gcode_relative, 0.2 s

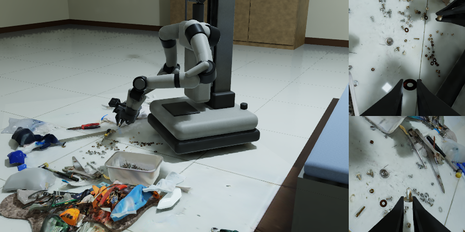R 459 -38 134, 48 73 -48, 83 -21 51, 11. L 454 158 219, 1 -61 -79, -64 -61 47, 16. Base. Camera 874 1851 879, -34 -88 -34, -93 36 0

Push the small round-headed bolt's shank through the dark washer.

T1 G91 G1 X-2.3 Y7.5 Z4.5 A3.9 B0.5 C-3.1 S0.0
T2 G91 G1 X2.0 Y-26.9 Z10.4 A0.1 B0.0 C0.2 S10.3
